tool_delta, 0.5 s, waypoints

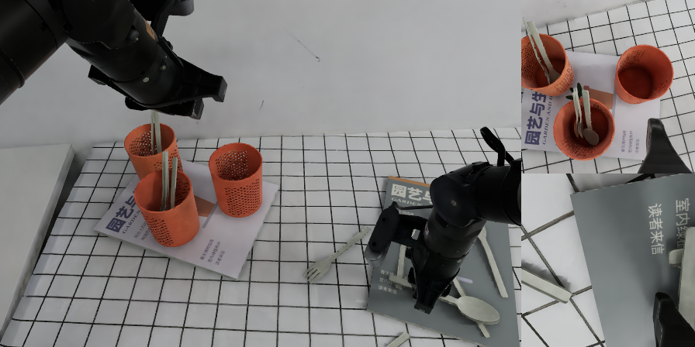R 225 555 258, 4 100 -2, 48 0 88, 18. L -104 279 368, 14 84 52, 96 0 -27, 26. Camera 580, -3 74 67, 100 4 0

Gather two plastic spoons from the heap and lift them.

R501501505500500500482 L500500500500500500501
